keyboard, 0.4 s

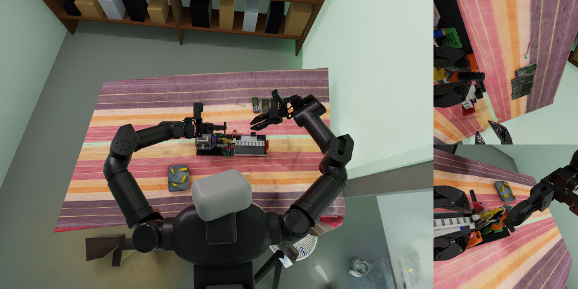R 176 1062 434, -80 58 -18, 9 41 91, 31. L 25 1101 443, 71 64 30, 70 -63 -33, 15. Camera 1286, -1 96 30, 100 2 0

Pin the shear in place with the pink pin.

R> d2 f19 w6 i3 q2 l2 L> x15
